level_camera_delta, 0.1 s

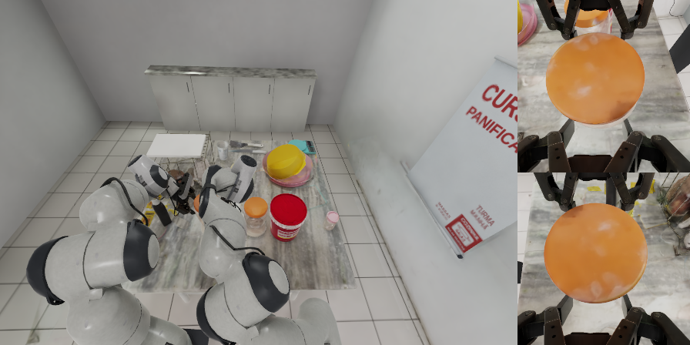R -156 875 608, -40 92 5, 4 -3 100, 70. L -277 879 612, 49 87 1, -4 3 -100, 70. Camera 1129, 3 72 70, 100 -3 0

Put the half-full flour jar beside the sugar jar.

R489482522497501498499 L555492518496501489499
